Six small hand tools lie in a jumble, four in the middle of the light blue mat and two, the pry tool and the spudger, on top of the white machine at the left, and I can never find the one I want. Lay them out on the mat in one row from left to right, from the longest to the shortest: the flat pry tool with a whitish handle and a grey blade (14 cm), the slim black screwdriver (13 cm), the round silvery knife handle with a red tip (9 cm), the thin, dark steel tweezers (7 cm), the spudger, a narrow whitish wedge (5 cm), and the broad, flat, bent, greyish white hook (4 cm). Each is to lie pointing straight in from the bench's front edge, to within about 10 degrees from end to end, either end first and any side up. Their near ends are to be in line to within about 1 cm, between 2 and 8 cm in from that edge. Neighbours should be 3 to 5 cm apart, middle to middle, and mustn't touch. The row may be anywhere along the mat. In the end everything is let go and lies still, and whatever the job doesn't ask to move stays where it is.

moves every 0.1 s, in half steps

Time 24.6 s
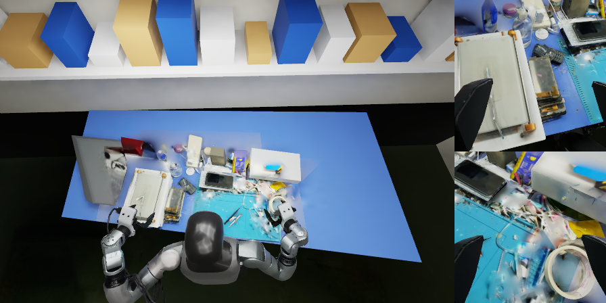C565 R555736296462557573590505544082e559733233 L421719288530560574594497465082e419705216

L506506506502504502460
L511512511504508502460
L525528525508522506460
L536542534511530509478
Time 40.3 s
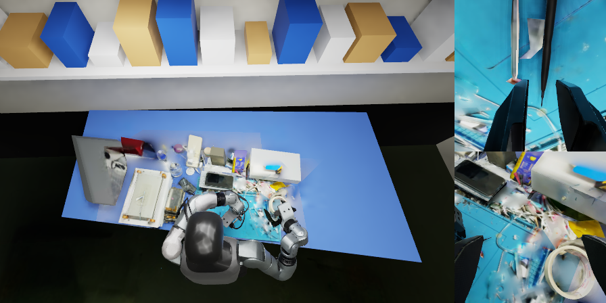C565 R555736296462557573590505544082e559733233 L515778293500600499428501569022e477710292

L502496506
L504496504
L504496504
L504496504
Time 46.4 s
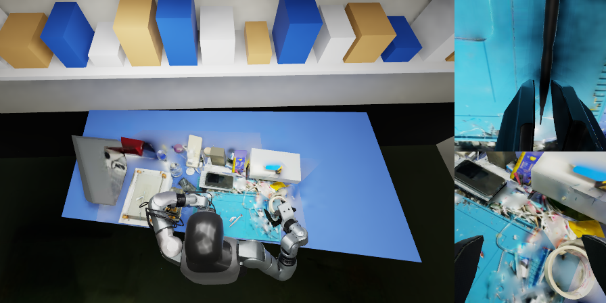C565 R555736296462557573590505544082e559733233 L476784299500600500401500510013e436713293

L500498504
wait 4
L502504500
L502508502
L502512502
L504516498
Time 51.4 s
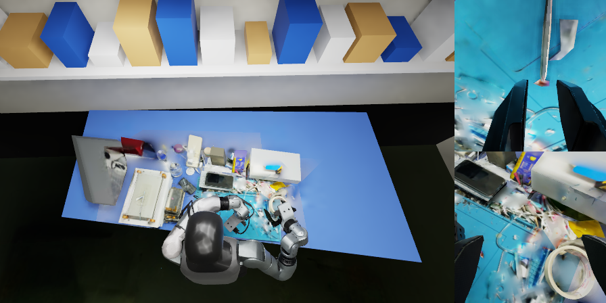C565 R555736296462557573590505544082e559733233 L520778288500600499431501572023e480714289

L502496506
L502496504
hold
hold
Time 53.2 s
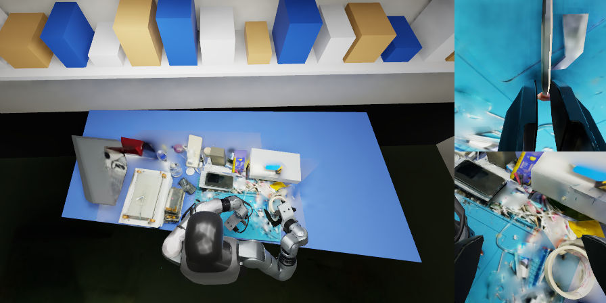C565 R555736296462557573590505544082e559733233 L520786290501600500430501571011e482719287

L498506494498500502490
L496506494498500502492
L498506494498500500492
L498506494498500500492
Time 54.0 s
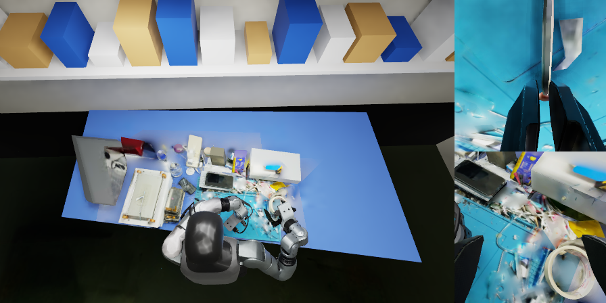C565 R555736296462557573590505544082e559733233 L520783289500600499430501571009e480717288

L492460500498494498492
L482460501498486498492
L460472504498474498492
L446482503498464498492
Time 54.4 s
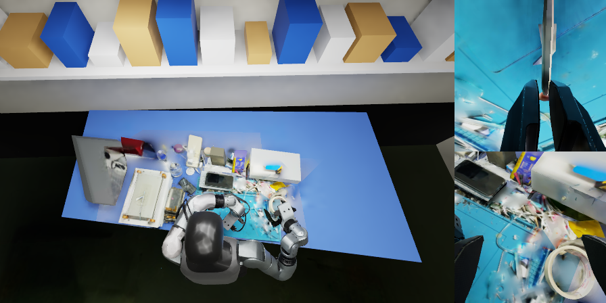C565 R555736296462557573590505544082e559733233 L514778291500600500423500563009e473715293

L434492505498458498492e411512529
L436494501498458498492e413516519
L438492507500458496492
L439490513504460496492
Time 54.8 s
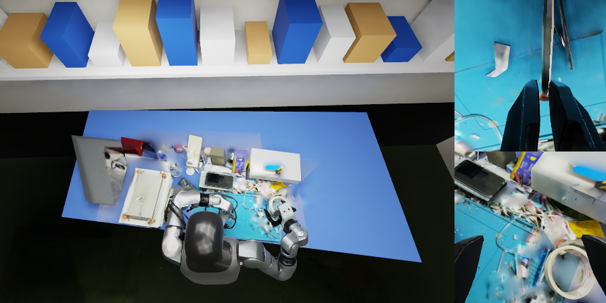C565 R555736296462557573590505544082e559733233 L501779293499600498408500540009e457716296

L439492513502460496492
L444492511502466498492
L460492508502474498492
L472500505502480498492
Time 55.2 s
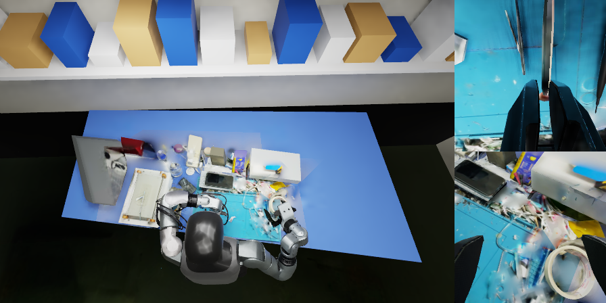C565 R555736296462557573590505544082e559733233 L490778295499600498402500521009e446716296

L478508507502484496492
L478510509502486496492
L482510507502488498492
L486506505502490498492
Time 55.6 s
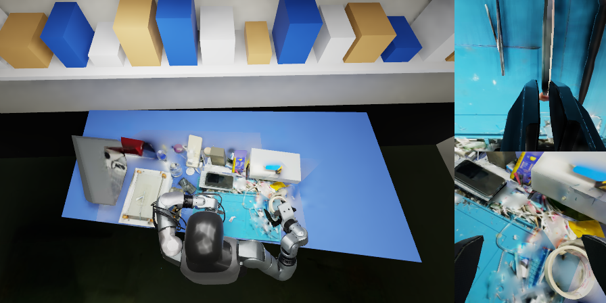C565 R555736296462557573590505544082e559733233 L486780295500600498401500512009e442717294

L494508504
L496510504
L502514504
L502514504
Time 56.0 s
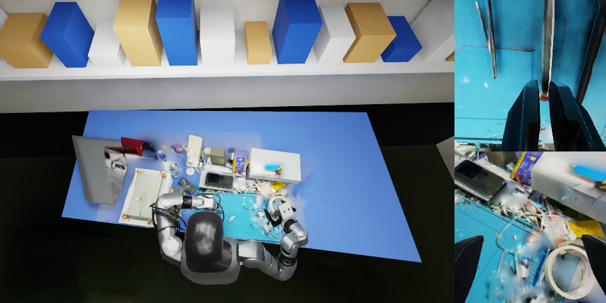C565 R555736296462557573590505544082e559733233 L485782296500600498400500509009e441718294

L504510504
L502502504
L504498502
L504498502
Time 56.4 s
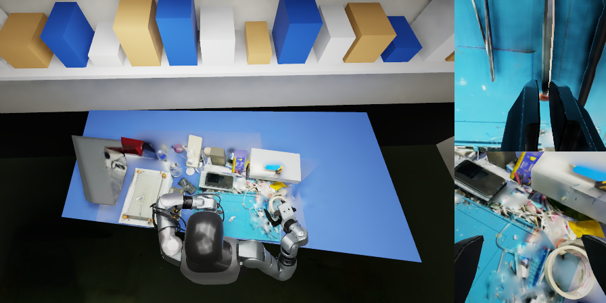C565 R555736296462557573590505544082e559733233 L485784296500600499400500509009e442719294

L504498502
L502498502
L502498502
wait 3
L502502502500502500492
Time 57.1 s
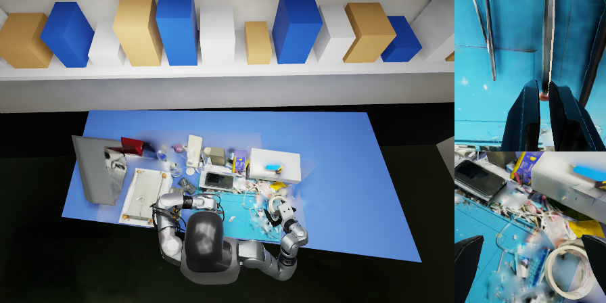C565 R555736296462557573590505544082e559733233 L485784296500600499400500510009e442719294

L502508504500504500492
L502512504
L502516502500506502492
L500514500
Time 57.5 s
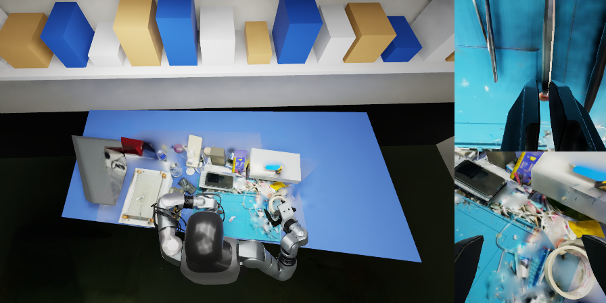C565 R555736296462557573590505544082e559733233 L486785297501600499401501512009e443720294

L498510500
L498506500500502500522
L498504498500500500522
L498504498500500500517
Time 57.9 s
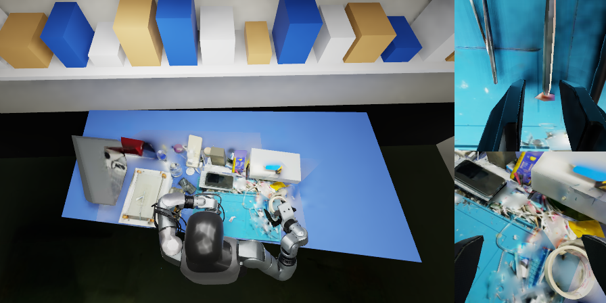C565 R555736296462557573590505544082e559733233 L486786297501600500401501514028e443720294

L498504498
L496504498
L496504498
L496502498
L496490498
L496476498
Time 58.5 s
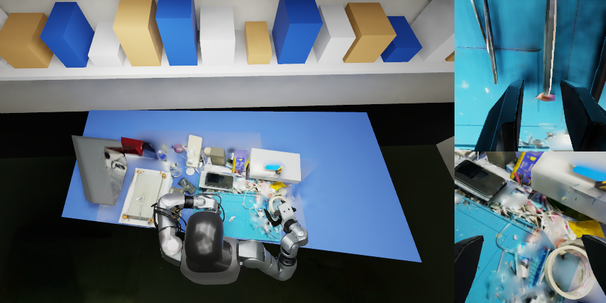C565 R555736296462557573590505544082e559733233 L486785297501600500401501514029e443720294

L500462498
L506452502
L518458497500508498500
L530466490500516498500
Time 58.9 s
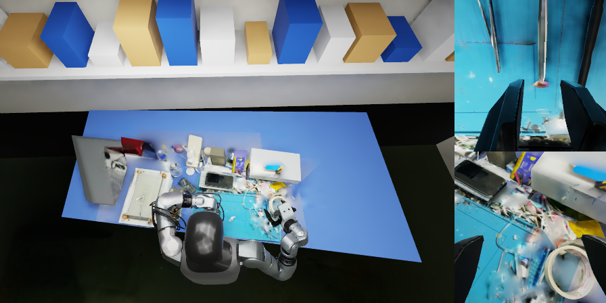C565 R555736296462557573590505544082e559733233 L486780296500600500401500516029e443717295

L547478484500530498500
L559486477498540498500
L563492477500544498500
L559494479500542500500
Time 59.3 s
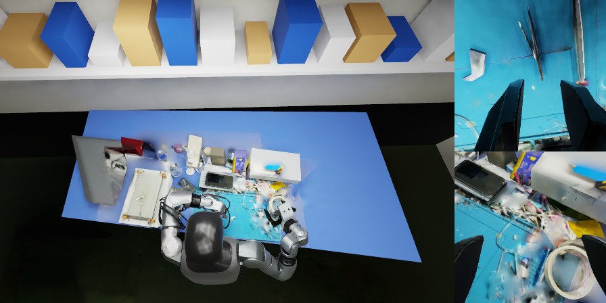C565 R555736296462557573590505544082e559733233 L496778292501600499408501539029e452716296

L555494479500540500500
L549494485502536500500
L539494488502530500500
L532496492502524498500
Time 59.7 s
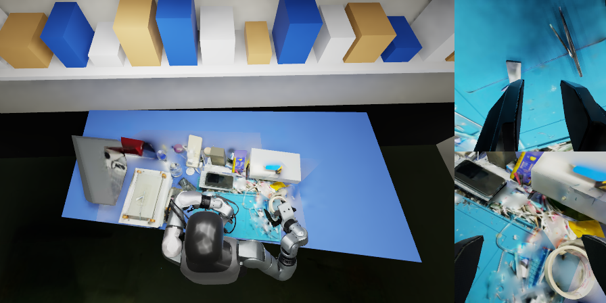C565 R555736296462557573590505544082e559733233 L503778288500600499417500555029e460716296

L528496495500520498500
L524494497500516498500
L522494497502514500500
L520494495502512500500
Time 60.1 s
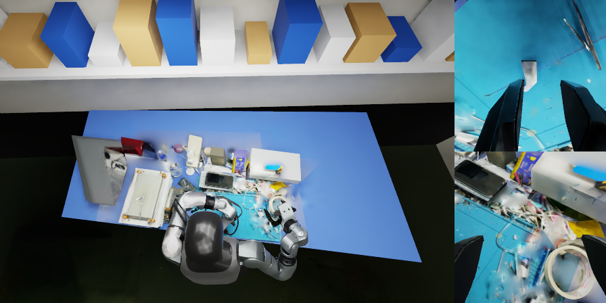C565 R555736296462557573590505544082e559733233 L507778286500600499424501565029e465716295

L516494499502508500500
L514494499500508498500
L516494497500510498500
L514494497502508498500
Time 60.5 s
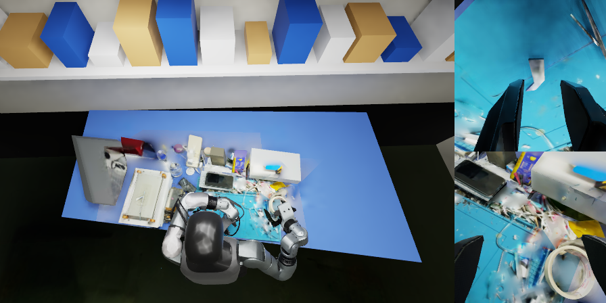C565 R555736296462557573590505544082e559733233 L509778286500600499427501568029e467716295

L512494501
L506496502
L506494502
L506494502
L506494502
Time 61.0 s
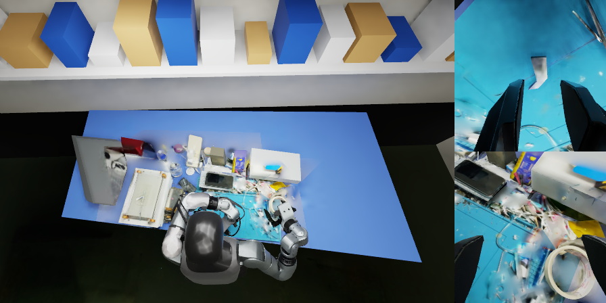C565 R555736296462557573590505544082e559733233 L510778286500600500428500569029e468715295

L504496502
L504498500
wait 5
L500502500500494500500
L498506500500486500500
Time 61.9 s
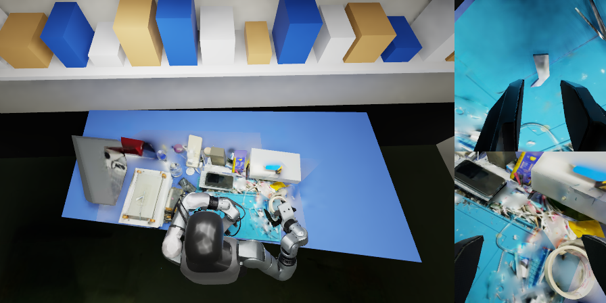C565 R555736296462557573590505544082e559733233 L511778286501600500427501569029e468715295

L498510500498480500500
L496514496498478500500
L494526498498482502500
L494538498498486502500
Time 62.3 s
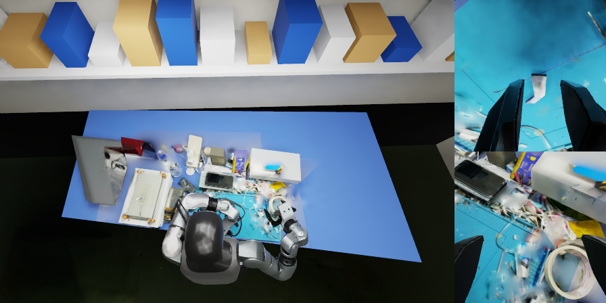C565 R555736296462557573590505544082e559733233 L511779286502600499421502561029e468717294

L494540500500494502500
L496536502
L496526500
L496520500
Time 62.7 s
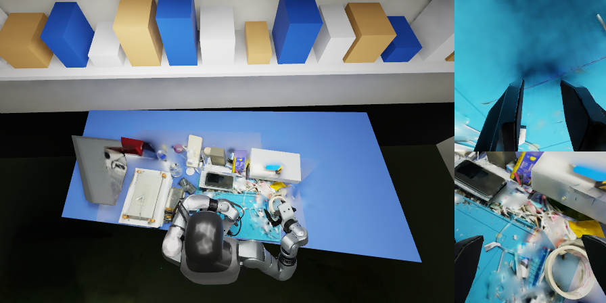C565 R555736296462557573590505544082e559733233 L510785286501600500419501558029e468720293

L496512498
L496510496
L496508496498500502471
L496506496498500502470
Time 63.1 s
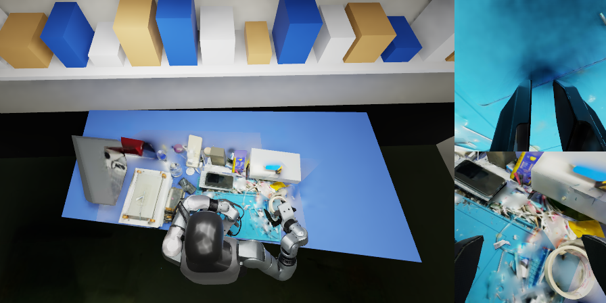C565 R555736296462557573590505544082e559733233 L510786286501600500419501558017e468721293

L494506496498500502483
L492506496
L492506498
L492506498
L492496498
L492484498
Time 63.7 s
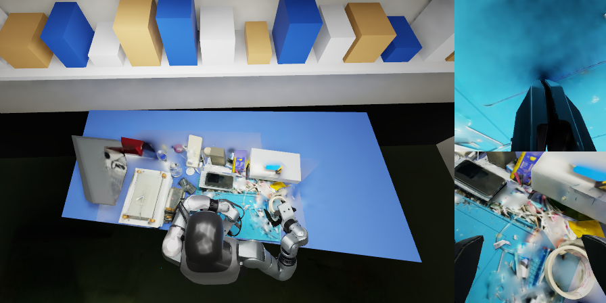C565 R555736296462557573590505544082e559733233 L511786286502600499419502559000e469721293

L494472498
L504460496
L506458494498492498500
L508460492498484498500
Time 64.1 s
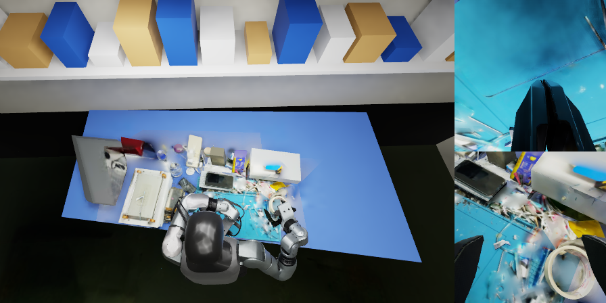C565 R555736296462557573590505544082e559733233 L510781286500600500419500559000e467718294

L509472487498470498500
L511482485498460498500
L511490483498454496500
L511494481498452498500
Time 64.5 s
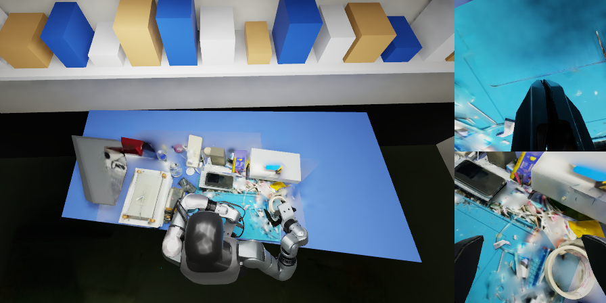C565 R555736296462557573590505544082e559733233 L511778283500600500408500539000e467719294

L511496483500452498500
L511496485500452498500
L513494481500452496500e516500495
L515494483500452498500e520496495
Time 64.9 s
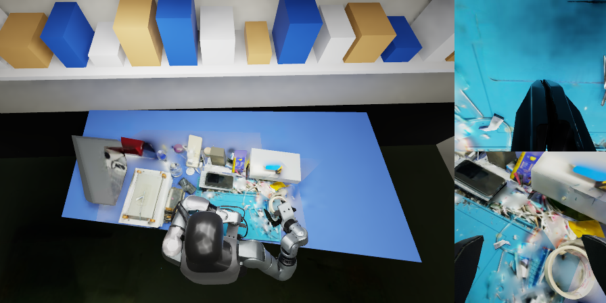C565 R555736296462557573590505544082e559733233 L512778281500600500401500514000e467722293

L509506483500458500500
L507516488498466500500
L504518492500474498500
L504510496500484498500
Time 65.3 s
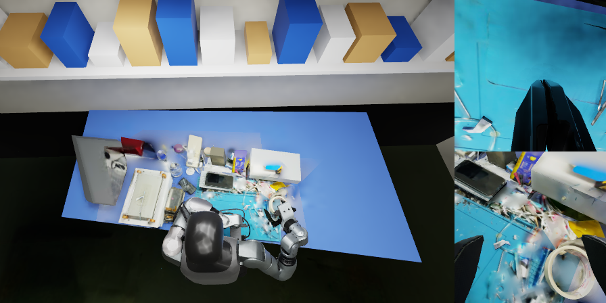C565 R555736296462557573590505544082e559733233 L513780279499600499400499492000e470723292

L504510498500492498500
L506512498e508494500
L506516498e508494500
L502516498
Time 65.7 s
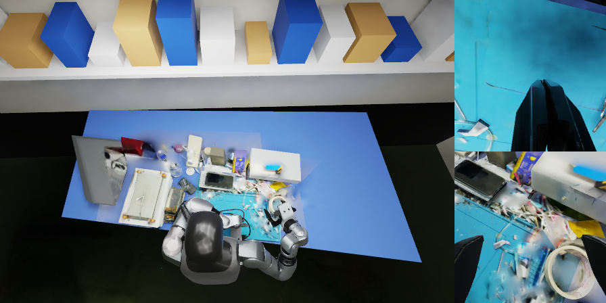C565 R555736296462557573590505544082e559733233 L513782279500600500401500489000e471723291

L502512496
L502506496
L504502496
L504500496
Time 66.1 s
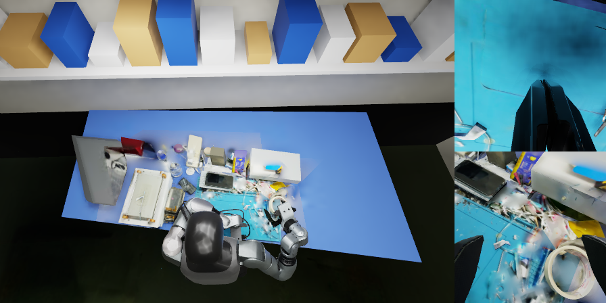C565 R555736296462557573590505544082e559733233 L513783279499600500401499489000e471724291

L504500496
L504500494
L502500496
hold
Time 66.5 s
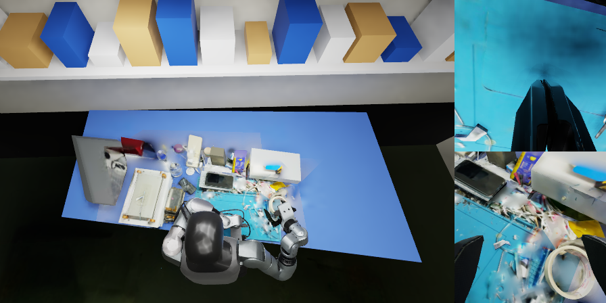C565 R555736296462557573590505544082e559733233 L513784279500600500401500489000e471724291

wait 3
L502480504502504500530
L506460508502506500530
L515460523506520500522
L524474533508530500500
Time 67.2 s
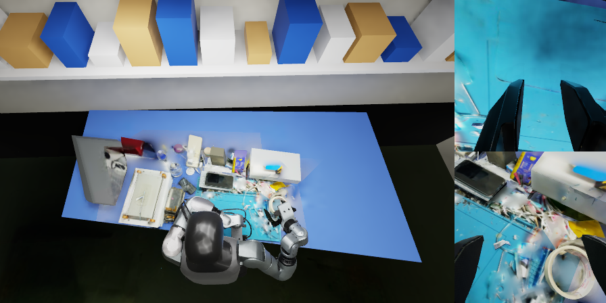C565 R555736296462557573590505544082e559733233 L515779279501600501400501495029e472721292

L526488543510538499500
L530494544510540499500
L530496544510542497500
L531498548512542497500
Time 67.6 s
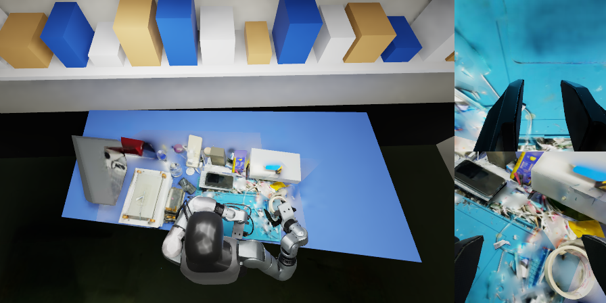C565 R555736296462557573590505544082e559733233 L520778287502600506402501521030e475717292

L529500551512542497500
L527500551514542497500
L525500549512538497500
L518498545512534497500
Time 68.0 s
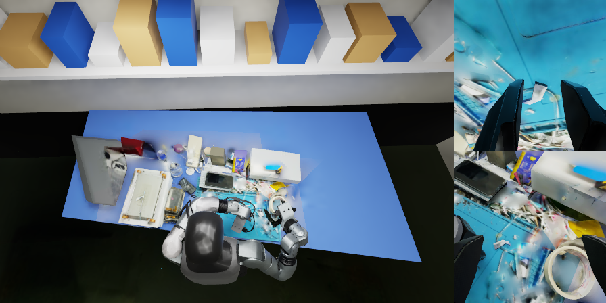C565 R555736296462557573590505544082e559733233 L525778292507599509409502541030e478715290

L514498541510526499500
L505498528508516500500
L503498528506512500500
L503498526506512500500
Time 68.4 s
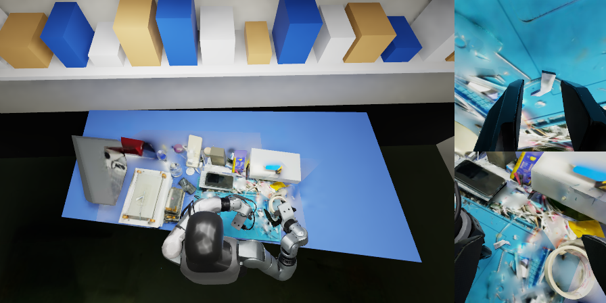C565 R555736296462557573590505544082e559733233 L528778296510599510416503554030e481714288

L504498532508512500500
L505498528508514500500
L503498526508510502500
L501498526508508502500
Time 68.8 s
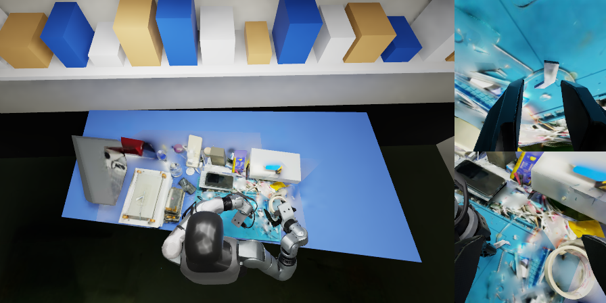C565 R555736296462557573590505544082e559733233 L530778298512599511420503560030e484714287

L501498526508508500500
L497498524506506500500
L497498520506502502500
L495498516506500504500
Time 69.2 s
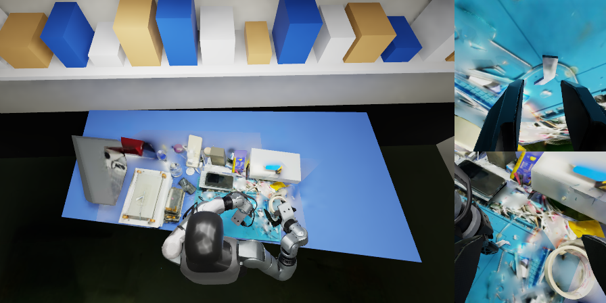C565 R555736296462557573590505544082e559733233 L530778299514598511422503563030e484714286

L495496516506498502500
L495496514506498502500
L495496514
L497498514
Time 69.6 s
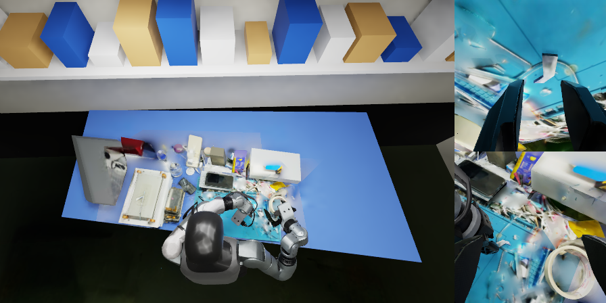C565 R555736296462557573590505544082e559733233 L530778299513598512423503563030e485714286

L496500508
L496500506
hold
hold
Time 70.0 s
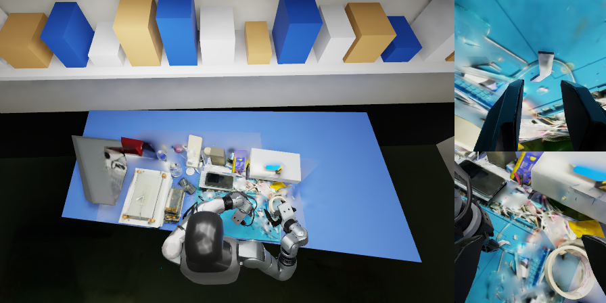C565 R555736296462557573590505544082e559733233 L530778300513598513422502563030e484714286

hold
L498512504
L496524506500496500500
L496534506
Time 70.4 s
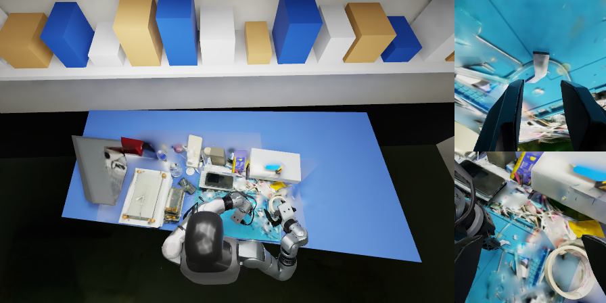C565 R555736296462557573590505544082e559733233 L529780302513598514421501562030e485715285

L498538500
L498532500
L498528500
L498520500
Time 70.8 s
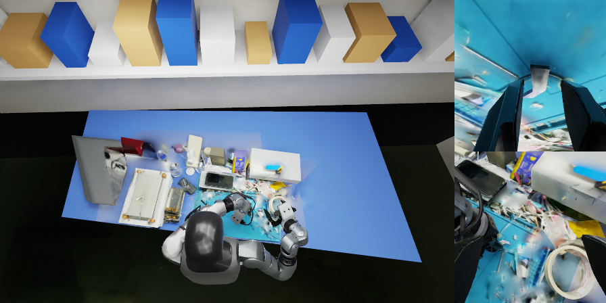C565 R555736296462557573590505544082e559733233 L529785302513598515421501561030e487718283

L498514500
L498510498
L500508496
L502506494498502500470
